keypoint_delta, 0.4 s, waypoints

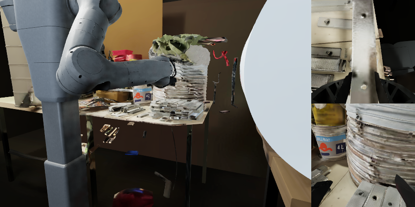R 29 71 964, 4 28 96, 100 -2 -4, 82. L -235 97 1009, 44 87 -23, -46 0 -89, 29. Camera 248, 0 18 98, 100 0 0

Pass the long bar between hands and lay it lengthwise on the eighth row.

R427462581390532399355518520 L500500500514500526486500474
